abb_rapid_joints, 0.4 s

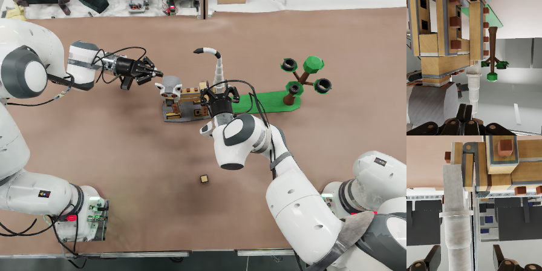R joints 142 57 -85 -131 -67 163 -40, 406 -30 250, 97 9 -23, -9 100 1, 63. L joints -10 31 2 -116 -81 88 -31, 485 195 203, -22 -97 0, 97 -22 -1, 1. Camera -94 18 1032, 35 1 -94, -1 -100 -1
T_ROB_R: MoveAbsJ [141.6,57.4,-84.7,-131.0,-67.2,162.9,-39.7], vmax, fine, tool0;
T_ROB_R: g_MoveTo 63.1;
T_ROB_L: MoveAbsJ [-9.6,31.3,2.5,-115.9,-81.4,87.7,-31.0], vmax, fine, tool0;
T_ROB_L: g_MoveTo 0.7;

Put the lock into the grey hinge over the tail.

T_ROB_R: MoveAbsJ [148.8,52.6,-87.0,-135.7,-65.8,158.8,-43.9], vmax, fine, tool0;
T_ROB_R: g_MoveTo 63.2;
T_ROB_L: g_MoveTo 0.0;
